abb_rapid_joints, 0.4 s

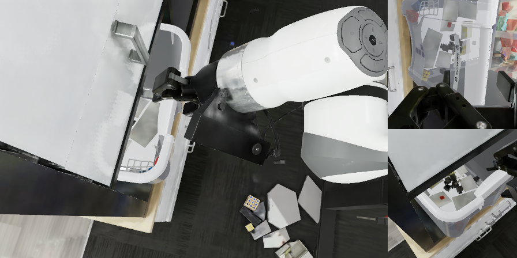R joints -8 18 9 -112 -10 169 99, 756 18 268, 61 1 -79, 79 0 61, 62. Camera 679 207 811, 5 -26 -96, -98 -19 0
MoveAbsJ [-7.6,18.5,8.6,-112.4,-10.4,168.7,98.6], vmax, fine, tool0;
g_MoveTo 61.8;

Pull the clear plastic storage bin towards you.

MoveAbsJ [-6.3,20.5,7.6,-110.8,-11.5,169.2,99.7], vmax, fine, tool0;
g_MoveTo 61.5;
